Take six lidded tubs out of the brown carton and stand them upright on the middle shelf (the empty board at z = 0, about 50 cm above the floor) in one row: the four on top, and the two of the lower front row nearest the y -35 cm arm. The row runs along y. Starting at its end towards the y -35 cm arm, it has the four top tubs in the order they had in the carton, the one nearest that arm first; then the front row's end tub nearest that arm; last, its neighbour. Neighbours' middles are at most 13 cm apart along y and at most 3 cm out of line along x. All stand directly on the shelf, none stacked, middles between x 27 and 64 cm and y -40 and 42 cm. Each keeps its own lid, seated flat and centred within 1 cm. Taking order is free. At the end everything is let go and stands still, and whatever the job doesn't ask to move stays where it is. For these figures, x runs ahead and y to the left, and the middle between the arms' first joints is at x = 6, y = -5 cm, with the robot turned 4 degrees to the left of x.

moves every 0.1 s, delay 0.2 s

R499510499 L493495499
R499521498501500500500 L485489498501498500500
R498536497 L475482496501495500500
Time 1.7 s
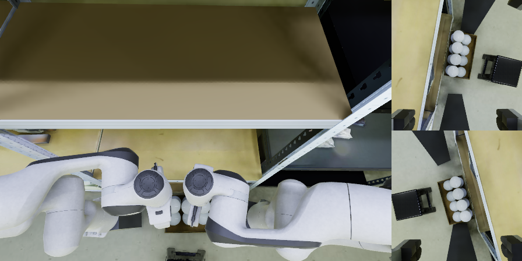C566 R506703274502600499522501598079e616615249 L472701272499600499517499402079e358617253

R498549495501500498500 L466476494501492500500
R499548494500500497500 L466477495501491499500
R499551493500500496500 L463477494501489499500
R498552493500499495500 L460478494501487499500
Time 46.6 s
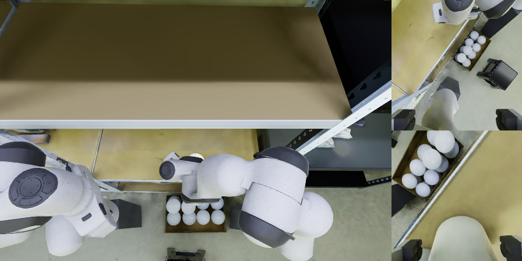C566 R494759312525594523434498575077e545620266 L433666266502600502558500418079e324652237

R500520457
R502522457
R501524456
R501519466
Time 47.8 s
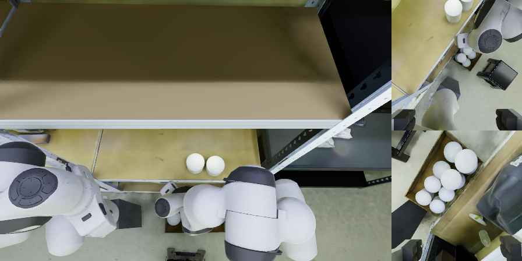C566 R491776281527594523437499578077e532628256 L433666266502600502558500418079e324652237

R493537479499522500500
R493543482499525501500
R492548484498527500500
R492551489498528500500
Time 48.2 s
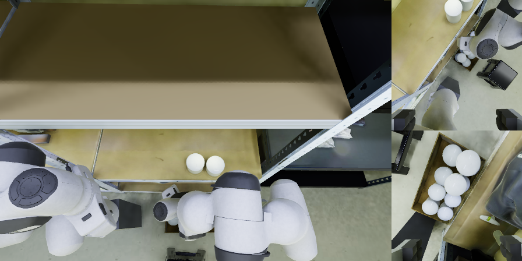C566 R491784275530594518453499588077e526634254 L433666266502600502558500418079e324652237

R491553493498528500500
R489553496498529501500
R488553497497529501500
R487554498497528501500
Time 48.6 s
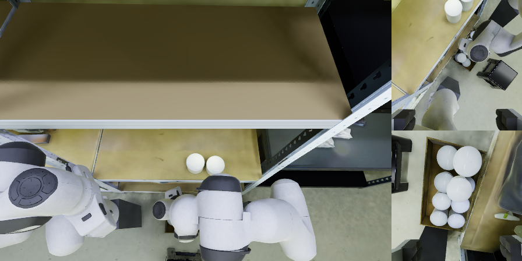C566 R490799272534594509480497598077e516646256 L433666266502600502558500418079e324652237

R486554500497526501500
R487544499497520501500
R486544500497514501500
R486545500497509501500
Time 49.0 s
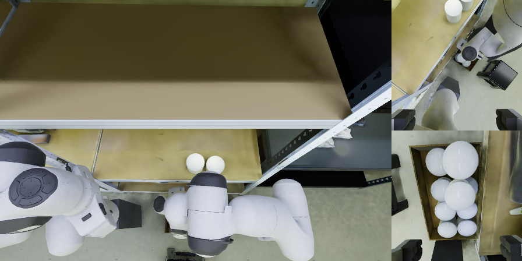C566 R489811273535594502502497600077e510656259 L433666266502600502558500418079e324652237

R485546501497506501500
R486539500496504502500
R486536500496504502500
R487531499496503502500
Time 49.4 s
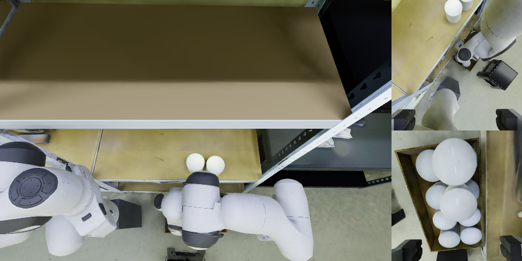C566 R487825275536593500509496600077e506669262 L433666266502600502558500418079e324652237

R487526499496503502500
R487523499496503502500
R488519498496503502500
R489516498496503501500
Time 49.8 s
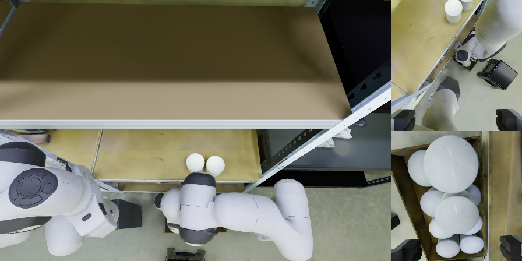C566 R487832276535594500510496599077e504676263 L433666266502600502558500418079e324652237

R489514497496503501500
R490512497496502501500
R490512497496502501500
R491511497496502501500
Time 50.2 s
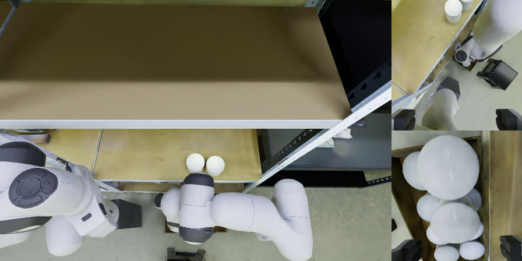C566 R485837277535594500510496599077e504681264 L433666266502600502558500418079e324652237

R491508497496503501500
R492505497496503501500
R492503496496503501500
R492501496496502501500
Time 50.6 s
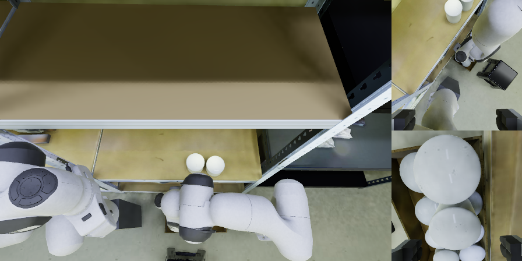C566 R485839278535594500510496599077e504683264 L433666266502600502558500418079e324652237

R493500495496502501500
R493500495496502501500
R494500496496502501500
R496500498497501500500
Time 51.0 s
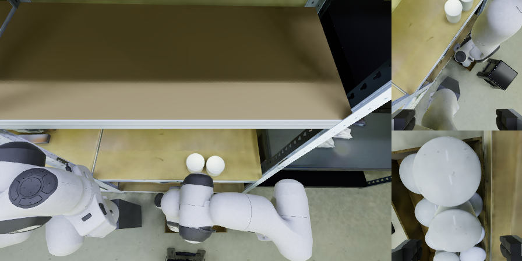C566 R484839277534594499511497599077e504684265 L433666266502600502558500418079e324652237

hold
hold
R502500499
R502500498
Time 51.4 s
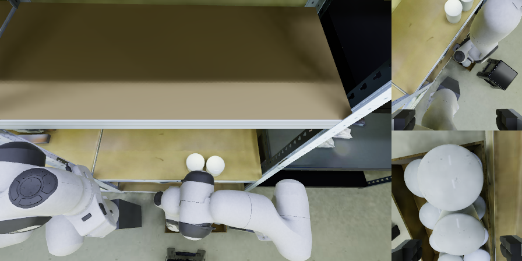C566 R483839277533594497513499599077e504684267 L433666266502600502558500418079e324652237

hold
hold
hold
hold
